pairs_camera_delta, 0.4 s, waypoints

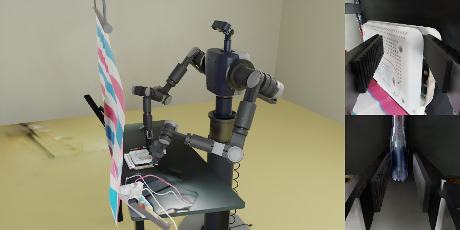R -148 183 1996, 1 96 29, -33 -27 90, 24. L -113 235 1762, -23 36 90, 20 93 -32, 42. Camera 878, 0 -94 -34

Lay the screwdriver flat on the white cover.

R: position x=+1 y=+2 z=+0 rotation rx=-0.1 ry=+0.1 rz=-0.1 grip=-18 | L: position x=+3 y=-5 z=-10 rotation rx=+0.4 ry=-0.1 rz=+0.0 grip=+2
